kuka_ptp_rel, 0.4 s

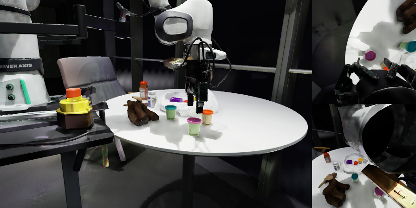R joints -15 31 -5 -126 7 158 -10, 511 -196 94, 0 0 -100, 28 96 0, 84. Camera 95 -754 296, 42 87 -26, 90 -43 0

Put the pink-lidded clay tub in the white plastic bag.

PTP_REL {A1 -0.66, A2 4.10, A3 0.74, A4 1.96, A5 0.37, A6 2.18, A7 -0.29}
